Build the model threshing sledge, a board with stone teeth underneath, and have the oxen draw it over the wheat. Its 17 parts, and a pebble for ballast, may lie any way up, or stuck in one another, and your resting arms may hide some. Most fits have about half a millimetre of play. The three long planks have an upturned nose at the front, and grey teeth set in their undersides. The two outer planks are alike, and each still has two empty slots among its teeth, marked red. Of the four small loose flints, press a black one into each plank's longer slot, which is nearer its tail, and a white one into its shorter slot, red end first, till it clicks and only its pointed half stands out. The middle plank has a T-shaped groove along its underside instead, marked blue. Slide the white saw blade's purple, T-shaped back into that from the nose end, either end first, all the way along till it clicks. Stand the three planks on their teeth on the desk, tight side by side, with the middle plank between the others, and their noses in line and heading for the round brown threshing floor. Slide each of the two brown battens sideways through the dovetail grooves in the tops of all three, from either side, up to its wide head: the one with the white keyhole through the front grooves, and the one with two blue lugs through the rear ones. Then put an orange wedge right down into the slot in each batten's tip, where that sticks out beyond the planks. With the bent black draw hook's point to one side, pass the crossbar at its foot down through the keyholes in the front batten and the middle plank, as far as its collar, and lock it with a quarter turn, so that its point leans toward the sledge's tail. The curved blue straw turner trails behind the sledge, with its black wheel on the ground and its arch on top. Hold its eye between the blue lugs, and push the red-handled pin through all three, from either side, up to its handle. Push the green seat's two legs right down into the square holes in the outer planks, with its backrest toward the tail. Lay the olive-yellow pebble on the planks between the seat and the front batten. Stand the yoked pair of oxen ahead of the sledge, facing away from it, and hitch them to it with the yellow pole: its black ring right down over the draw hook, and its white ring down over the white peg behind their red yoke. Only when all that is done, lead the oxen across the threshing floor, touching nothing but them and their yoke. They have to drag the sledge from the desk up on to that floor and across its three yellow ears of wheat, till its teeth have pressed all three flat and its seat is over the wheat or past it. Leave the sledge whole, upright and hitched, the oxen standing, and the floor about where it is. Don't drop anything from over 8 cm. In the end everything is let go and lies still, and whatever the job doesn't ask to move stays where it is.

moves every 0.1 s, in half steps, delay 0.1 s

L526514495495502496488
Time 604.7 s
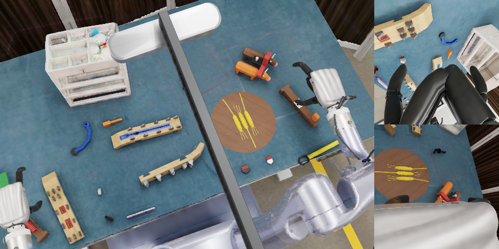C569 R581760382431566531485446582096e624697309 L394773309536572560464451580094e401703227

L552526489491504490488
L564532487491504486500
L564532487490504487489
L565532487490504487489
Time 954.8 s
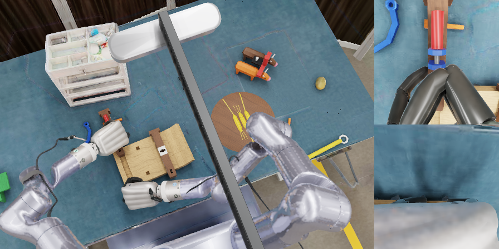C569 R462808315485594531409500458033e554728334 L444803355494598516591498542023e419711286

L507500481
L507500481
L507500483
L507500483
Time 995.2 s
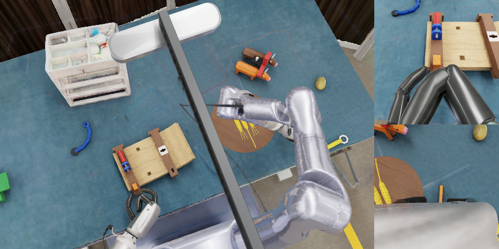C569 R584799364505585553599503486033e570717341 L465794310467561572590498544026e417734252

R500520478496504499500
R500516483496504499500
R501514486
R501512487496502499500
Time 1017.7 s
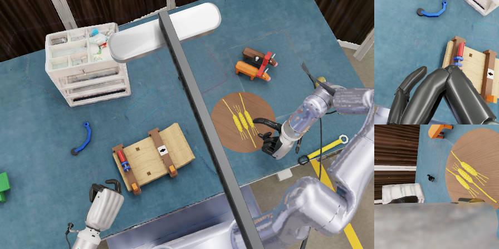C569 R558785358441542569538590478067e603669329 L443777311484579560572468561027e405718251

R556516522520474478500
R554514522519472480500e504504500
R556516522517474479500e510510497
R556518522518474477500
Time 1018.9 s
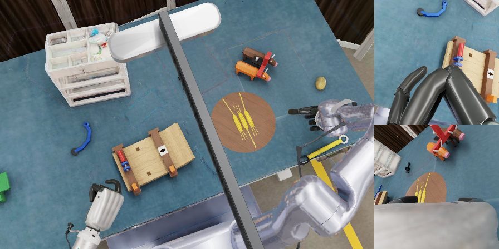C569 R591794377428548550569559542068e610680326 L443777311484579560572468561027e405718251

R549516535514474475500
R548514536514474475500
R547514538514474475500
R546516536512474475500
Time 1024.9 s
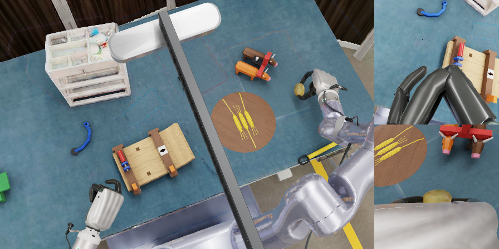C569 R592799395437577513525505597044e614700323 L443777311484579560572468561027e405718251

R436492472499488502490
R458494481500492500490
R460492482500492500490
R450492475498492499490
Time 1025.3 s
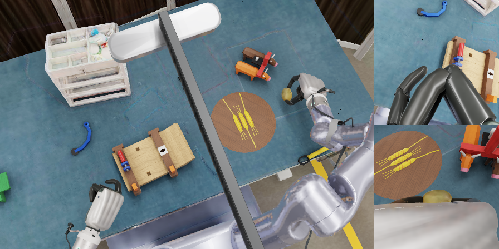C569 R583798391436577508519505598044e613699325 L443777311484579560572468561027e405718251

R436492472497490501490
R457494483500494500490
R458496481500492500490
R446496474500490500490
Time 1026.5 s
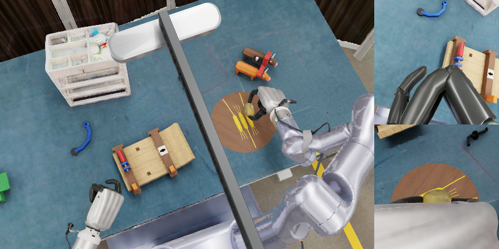C569 R551795376436577495500506600044e605703331 L443777311484579560572468561027e405718251

R431496468499488502490
R456496480500492500490
R452496479499492502490
R446496474500492500490
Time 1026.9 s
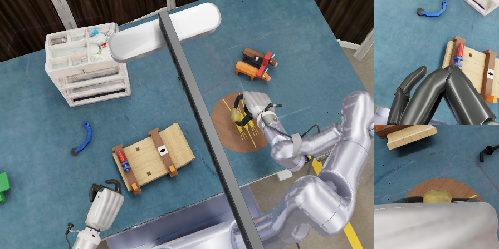C569 R540794371436576490492506600044e601706334 L443777311484579560572468561027e405718251

R432496466499488502490
R454496480499492502490
R454494481500494500490
R443494475500492500490
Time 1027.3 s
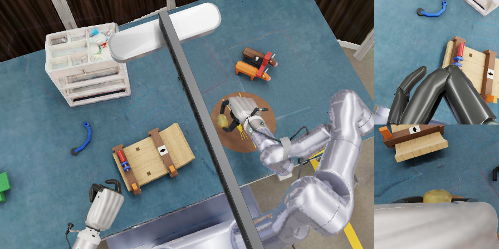C569 R529794366437576486486506599044e594710337 L443777311484579560572468561027e405718251

R429492467499488502490
R454496480500492500490
R452496479502492501490
R444496473502490501490
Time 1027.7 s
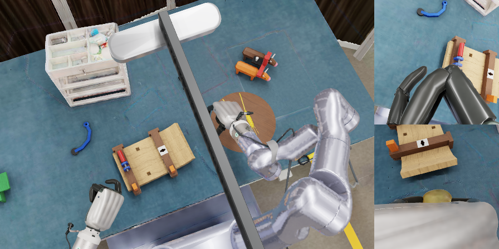C569 R518793361438576482479506598044e587713339 L443777311484579560572468561027e405718251

R433494469499490502490
R455496482500494500490
R454498480502492501490
R445498476504492500490
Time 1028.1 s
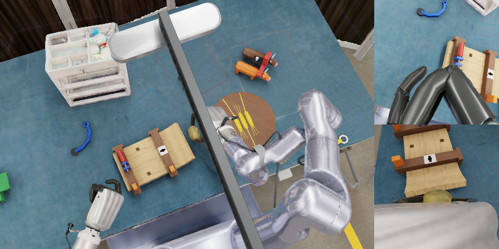C569 R507792356439576478473505596044e578717340 L443777311484579560572468561027e405718251

R434496467502490501490
R454496480502492501490
R456498480502492501490
R445498476504492500490
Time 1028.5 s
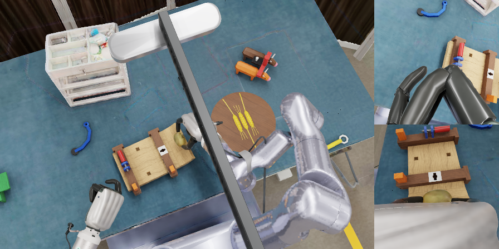C569 R496792351440576476467504594044e569720340 L443777311484579560572468561027e405718251

R432496466504490501490e449524488
R455496478502492501490e470518490
R461498480502494501490
R456502480502494501490
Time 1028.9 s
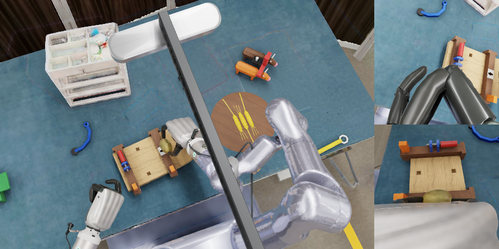C569 R484791345441576474460501592044e560724338 L443777311484579560572468561027e405718251

R456502476502492501490
R465502484502494501490
R471500486
R484500491500498500490
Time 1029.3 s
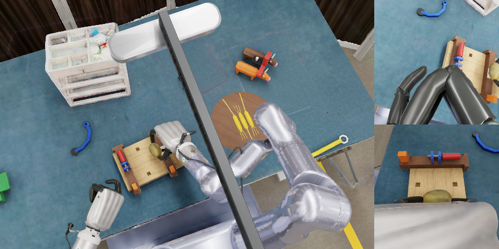C569 R477792342442576472457500590044e555725336 L443777311484579560572468561027e405718251

R493508495
R498516499e489498500
R499516497e487496499
R501516498
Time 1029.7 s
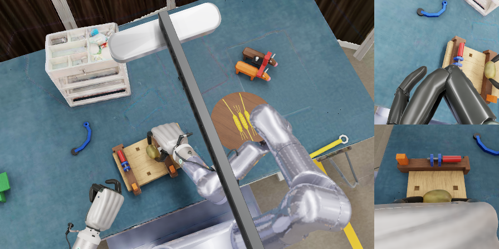C569 R476794341441576472457500590044e553725336 L443777311484579560572468561027e405718251

R501516498
R499516497
R498510499
R501504498
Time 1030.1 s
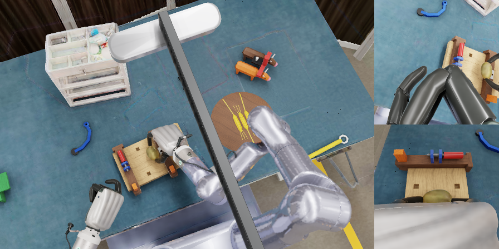C569 R476796341442576472457500590044e553726335 L443777311484579560572468561027e405718251

hold
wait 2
R500516500499500497490
R502532501495504496490
R502530501
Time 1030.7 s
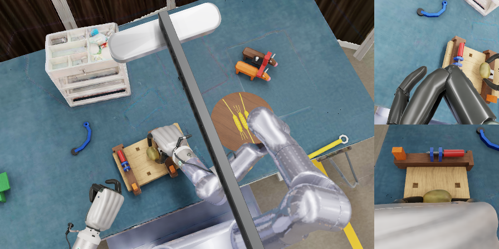C569 R476799342443577472458502591044e552727334 L443777311484579560572468561027e405718251

R503520499
R502510501500500500514
R500504500500500500507e490492503
R500500500500500500516e490490504
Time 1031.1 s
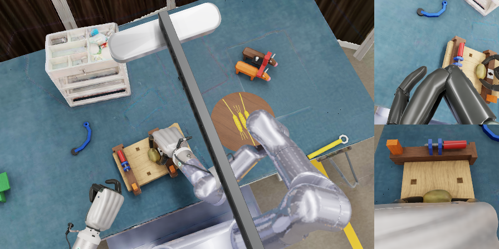C569 R476802341442576471459503591044e552728334 L443777311484579560572468561027e405718251

R502502501501498498514
R501502503501500498509
hold
hold
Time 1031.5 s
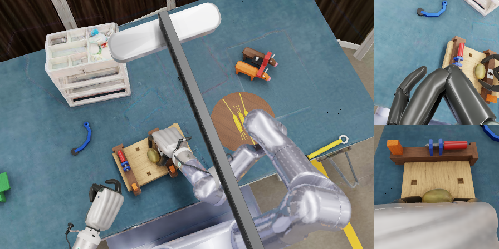C569 R476802341443577471458503591052e551727334 L443777311484579560572468561027e405718251

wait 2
R502500501500500500512
R502498501500500500512
R500498500500500500507
hold
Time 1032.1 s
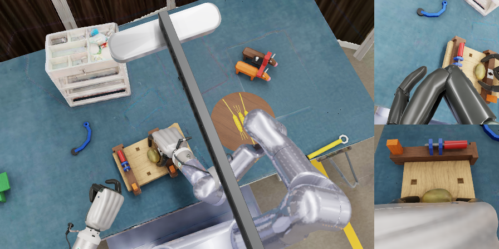C569 R477802341443577471458503591060e551727334 L443777311484579560572468561027e405718251

R509490506
R516480509
R520476514
R519478512
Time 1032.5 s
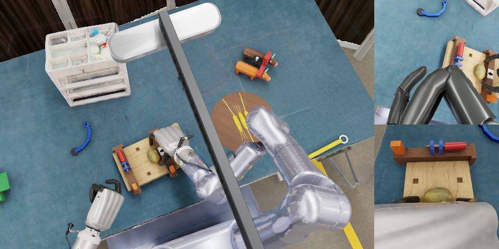C569 R479799342443577471458503591060e552725336 L443777311484579560572468561027e405718251

R512486509
R505496504e498490506
Re494492504
hold
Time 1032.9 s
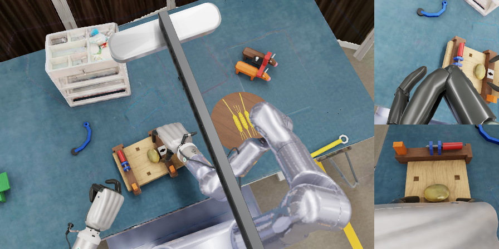C569 R480797343443577471458503591060e554723337 L443777311484579560572468561027e405718251

hold
hold
R503498503500500500480 L476492501494494487500
R503498503500500500480 L449484503491488473500
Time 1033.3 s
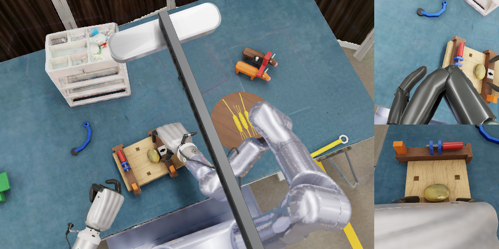C569 R480797344443577471458503591051e554722338 L440776310490582556568464564027e404716250

R516496526500508500481 L431476505492484471500
R531492547497516501491 L431476505492484471500
R537490562497520501500 L440480504494486476500
R536494562497518501500 L449482503497488481500
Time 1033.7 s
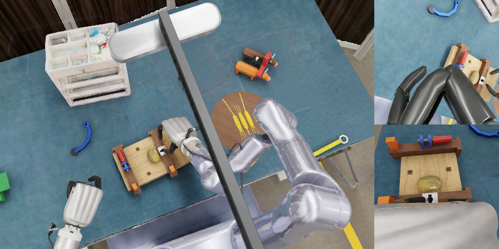C569 R485796352440577476467503594036e557720339 L429773311501586552554456572027e401710249

R536496560497518501500 L455484504495490481500
R524496538500512500500 L469490503497494490500
R523500539499512502500 L469488503497492490500
R531504551497516501500 L465488501494490483500
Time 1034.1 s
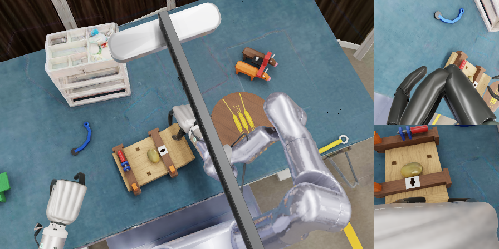C569 R491795360437576481476504597036e562718341 L423771311509587549544452576027e400706249

R540504566500520500500 L455484504494490483500
R523500539499512502500 L471488503497494490500
R524504538497512501500 L469490503497494490500
R529508551497516501500 L465488501497492481500
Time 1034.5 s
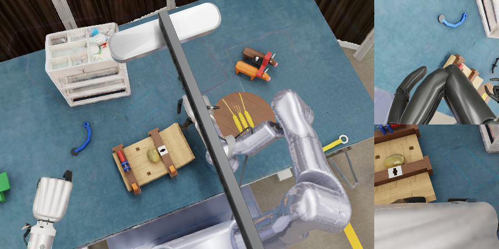C569 R498796372436576488488505599036e566717341 L415768312518587546532450581027e399701248

R539508563499520502500 L454484503496490483500
R524504538499512502500 L471490503497494490500
R522510537498512499500 L469490503497494490500
R527516550497516501500 L464488503494492483500
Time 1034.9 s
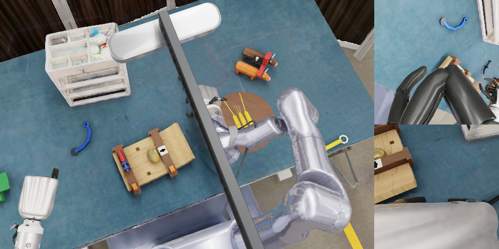C569 R503798381434575494497506600036e568716342 L410767312525586545523449583028e398697248

R536518560497518501500 L454486503494488483500
R522512532497510501500 L471490503497492490500
R521514534499510502500 L471490501497494490500
R524522542499512502500 L469488503495494485500
